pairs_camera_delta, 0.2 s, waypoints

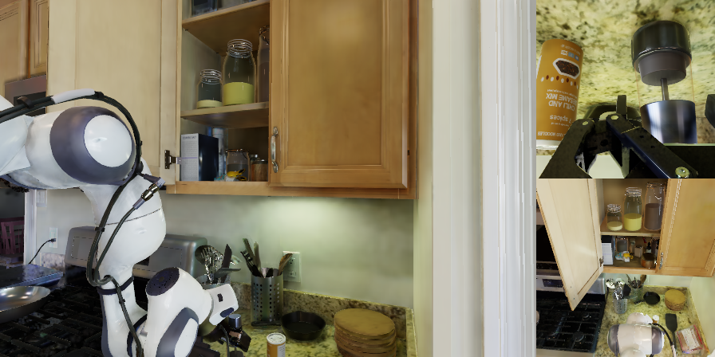R -90 444 792, 34 71 61, -88 1 48, 73. Camera 512, 1 -100 1

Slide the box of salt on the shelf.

position x=-10 y=-25 z=-13 rotation rx=-0.6 ry=+0.0 rz=+0.3 grip=+3
